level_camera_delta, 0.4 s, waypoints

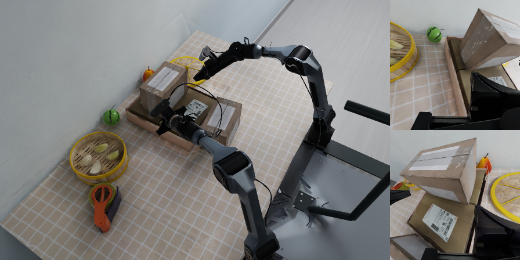R 8 1001 1072, -77 64 -5, 17 28 95, 0. L -115 997 843, -38 61 69, 70 -29 65, 0. Camera 1140, 0 79 62, 100 0 0

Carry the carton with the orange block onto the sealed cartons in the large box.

R623529430491481511500 L631528423489487495500
